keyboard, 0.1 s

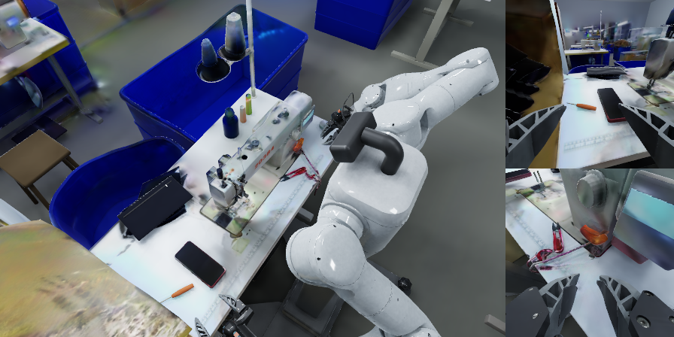R 277 1014 853, -64 76 -8, -13 0 99, 31. L -129 951 200, -67 29 68, 71 0 70, 78. Camera 1091, -1 82 58, 100 1 0

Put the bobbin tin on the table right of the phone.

R> d11 f3 w25 e4 l1
